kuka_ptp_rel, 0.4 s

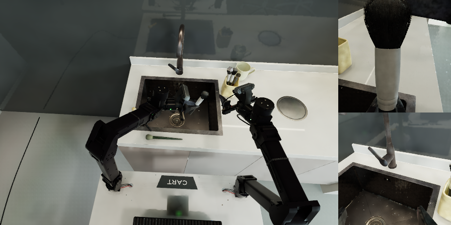R joints 5 58 53 -9 -21 -2, 349 -206 255, 86 45 -24, 45 -89 -8, 71. L joints -33 99 68 16 47 7, 331 -68 193, 13 -97 -18, -99 -15 8, 16. Camera -143 34 912, 51 2 -86, 4 -100 0

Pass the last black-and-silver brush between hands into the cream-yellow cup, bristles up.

R: PTP_REL {A1 8.60, A2 -2.29, A3 -0.83, A4 1.94, A5 -4.65, A6 0.88}
R: GRIP(71.2)
L: PTP_REL {A1 1.42, A2 7.92, A3 1.94, A4 21.93, A5 7.16, A6 -10.23}
L: GRIP(0.0)
